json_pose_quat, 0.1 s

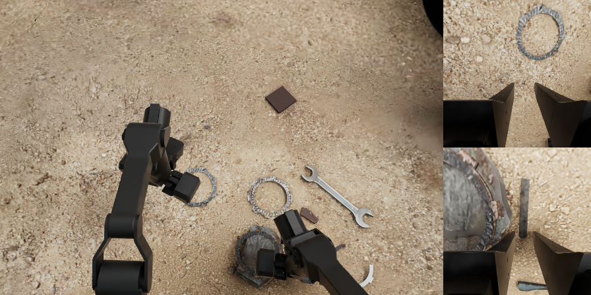R 247 -43 14, -3 2 -100, 13 -99 -2, 24. L 349 310 123, -4 0 -100, -20 -98 1, 28. Camera 96 94 958, 42 11 -90, 26 -97 0
{"right": {"position": [0.247, -0.043, 0.014], "rotation": [0.010, -0.998, -0.065, 0.016], "gripper": 0.024}, "left": {"position": [0.349, 0.310, 0.123], "rotation": [0.003, 0.995, -0.101, -0.019], "gripper": 0.028}}

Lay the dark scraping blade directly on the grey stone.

{"right": {"position": [0.247, -0.042, 0.009], "rotation": [0.011, -0.998, -0.064, 0.018], "gripper": 0.022}}
